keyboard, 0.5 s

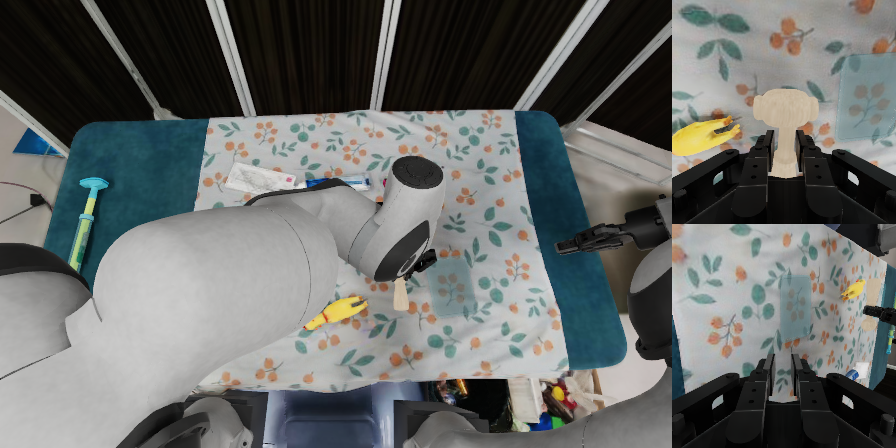R 483 708 234, -71 70 -5, -70 -71 -4, 16. L 139 746 187, 8 98 -19, 100 -7 5, 20. Camera 869, 1 93 37, 100 -1 0

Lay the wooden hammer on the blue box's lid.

L> d70 f5 w5 q1 x20
